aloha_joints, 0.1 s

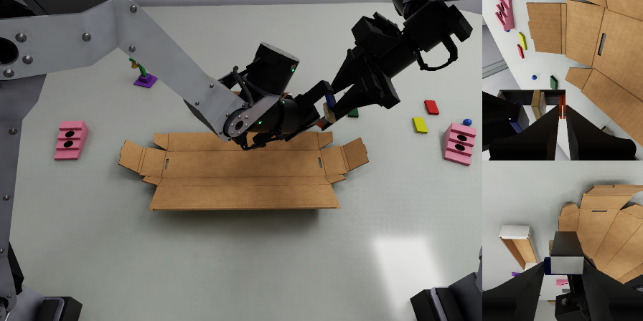R joints 2 108 71 -50 -38 -85, 337 -166 109, 1 61 -79, -100 2 -1, 41. L joints -50 123 64 25 5 -66, 331 -136 64, 46 -70 -55, 1 62 -79, 7. Camera -88 8 471, 62 -1 -78, -2 -100 0
[-0.877, 2.141, 1.119, 0.441, 0.079, -1.150, 0.07, 0.043, 1.883, 1.242, -0.880, -0.658, -1.488, 0.47]

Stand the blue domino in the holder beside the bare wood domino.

[-0.877, 2.141, 1.119, 0.441, 0.079, -1.150, 0.00, 0.033, 1.899, 1.220, -0.854, -0.658, -1.498, 0.34]
